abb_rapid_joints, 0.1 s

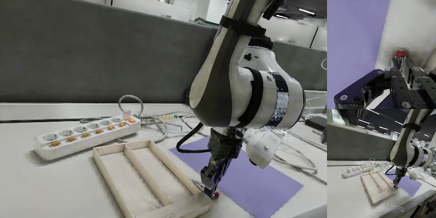R joints 2 25 -1 -154 21 180 -45, 379 -26 14, 0 -1 -100, -42 91 -1, 13. Camera 70 338 371, 80 -48 -35, -45 -88 18
MoveAbsJ [2.1,25.0,-0.5,-154.1,21.0,179.9,-45.1], vmax, fine, tool0;
g_MoveTo 13.1;

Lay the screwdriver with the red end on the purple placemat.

MoveAbsJ [5.3,20.7,-3.7,-155.5,20.5,176.8,-44.5], vmax, fine, tool0;
g_MoveTo 0.1;
